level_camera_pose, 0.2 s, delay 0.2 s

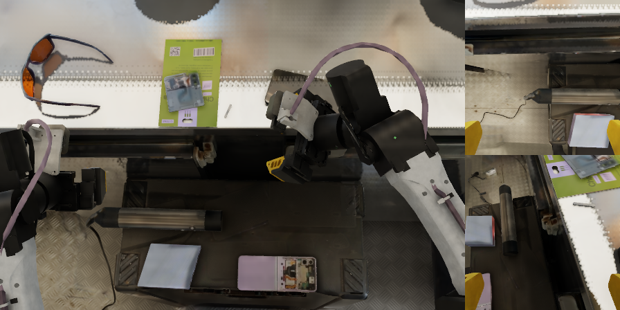R 26 815 313, -75 64 17, 25 3 97, 93. L -339 800 243, -1 88 47, 100 2 -3, 94. Camera 1111, -7 94 33, 100 7 0
R506704328425564517525503597093 L415700311499588547600502497094

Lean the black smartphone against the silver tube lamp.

R516701338423561518524502597094
